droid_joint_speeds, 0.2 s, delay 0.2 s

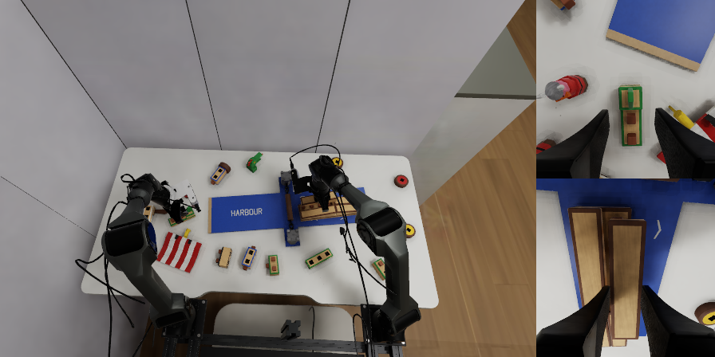R joints 28 126 -99 -11 68 -67, 401 -131 85, 5 -12 -99, 99 14 3, 31. L joints 19 110 -66 -18 50 91, 350 358 84, 12 -23 -97, -88 -47 0, 45. Camera -82 42 1089, 48 1 -88, 2 -100 0

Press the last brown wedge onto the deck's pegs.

[-0.01, -0.03, 0.06, 0.06, -0.06, -0.06, 0.82, 0.00, 0.00, 0.00, 0.00, 0.00, 0.00, 0.53]
